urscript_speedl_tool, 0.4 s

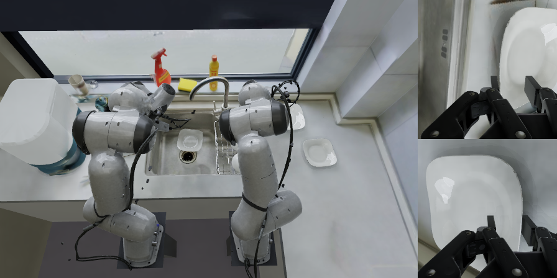R 385 1167 742, 58 82 1, -82 57 -4, 39. L -356 1126 644, -55 83 -11, -82 -56 -14, 40. Camera 1421, 1 89 46, 100 -1 0

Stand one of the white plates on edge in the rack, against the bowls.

speedl(in_tool([0.000, 0.000, 0.001, 0.00, 0.00, 0.00]), a=5) # right
rq_move(153) # right
speedl(in_tool([0.000, 0.000, 0.000, 0.00, 0.00, 0.00]), a=5) # left
rq_move(140) # left
